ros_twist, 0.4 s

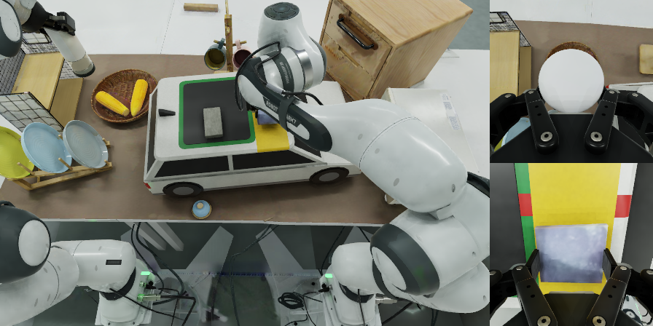R 424 -97 266, 4 2 -100, 12 -99 -1, 71. L 557 472 450, 57 3 -82, 5 -100 0, 62. Camera -130 -46 979, 48 2 -88, 1 -100 -2

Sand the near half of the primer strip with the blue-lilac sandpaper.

right_twist: {linear: {x: 0.120, y: 0.013, z: 0.000}, angular: {x: 0.01, y: 0.00, z: -0.01}}
right_gripper: {position: 0.029}
left_twist: {linear: {x: 0.000, y: 0.000, z: 0.000}, angular: {x: 0.00, y: 0.00, z: 0.00}}
left_gripper: {position: 0.022}
